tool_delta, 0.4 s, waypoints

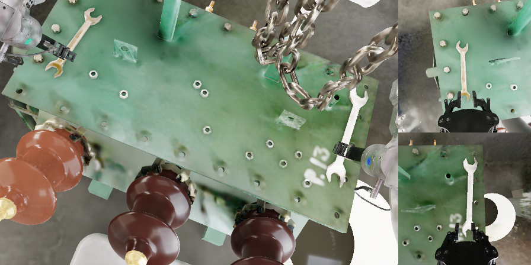R 416 778 230, 11 93 35, 94 2 -35, 28. L -172 782 424, 18 93 32, 89 -1 -46, 25. Camera 849, 14 94 31, 99 -14 0

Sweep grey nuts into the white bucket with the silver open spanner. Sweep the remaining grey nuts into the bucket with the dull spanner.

R504514516496487504499 L505495513502488499499
